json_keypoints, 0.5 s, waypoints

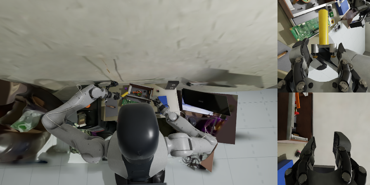R 385 -148 127, 79 60 -13, 19 -4 98, 40. L 380 137 213, -1 -69 -73, -47 -64 61, 59. Camera 70 -22 1280, 31 0 -95, -5 -100 -2
{"right": {"points": [290.1, -219.7, 143.1, 379.3, -147.1, 97.7, 390.9, -149.3, 156.3]}, "left": {"points": [381.3, 219.6, 300.0, 361.5, 112.2, 236.5, 398.9, 162.5, 188.7]}}

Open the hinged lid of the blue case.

{"right": {"points": [315.3, -226.2, 137.0, 393.5, -163.5, 65.8, 417.3, -161.5, 114.1]}, "left": {"points": [399.4, 283.0, 306.7, 405.0, 209.0, 210.5, 424.5, 238.7, 196.4]}}
